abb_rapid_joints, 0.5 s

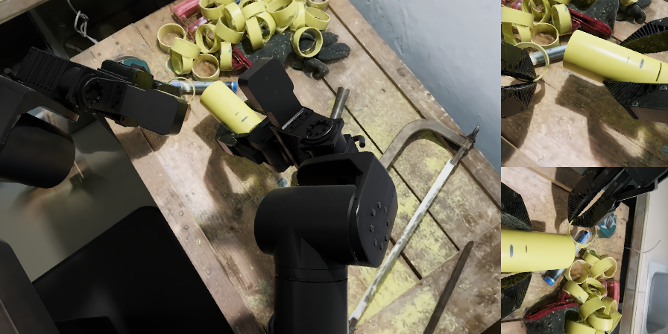R joints -24 -22 48 -108 9 39 62, 353 97 74, -6 72 -69, 99 11 3, 52. L joints 20 21 -38 -137 -96 69 -75, 287 184 53, 47 3 -88, -77 -48 -42, 3. Camera 198 -149 707, 18 24 -95, 80 -60 0
T_ROB_R: MoveAbsJ [-24.3,-21.8,47.7,-107.5,9.2,38.6,61.8], vmax, fine, tool0;
T_ROB_R: g_MoveTo 51.6;
T_ROB_L: MoveAbsJ [20.1,21.2,-37.8,-136.8,-96.2,69.4,-75.2], vmax, fine, tool0;
T_ROB_L: g_MoveTo 3.4;

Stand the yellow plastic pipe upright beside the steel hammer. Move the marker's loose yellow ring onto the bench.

T_ROB_R: MoveAbsJ [-15.5,-31.7,44.8,-124.0,13.4,44.9,56.2], vmax, fine, tool0;
T_ROB_R: g_MoveTo 10.1;
T_ROB_L: MoveAbsJ [23.9,20.8,-32.6,-143.1,-81.1,70.3,-72.2], vmax, fine, tool0;
T_ROB_L: g_MoveTo 0.0;
